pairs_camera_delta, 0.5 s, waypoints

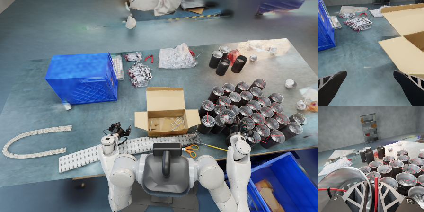R 487 71 1058, 24 -69 68, 94 34 1, 10. L -258 143 1217, 23 -39 89, 96 26 -14, 82. Camera 1288, 0 -51 -86

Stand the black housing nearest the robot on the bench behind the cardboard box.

R: position x=-58 y=-131 z=+57 rotation rx=+1.5 ry=+0.0 rz=+2.2 grip=-10
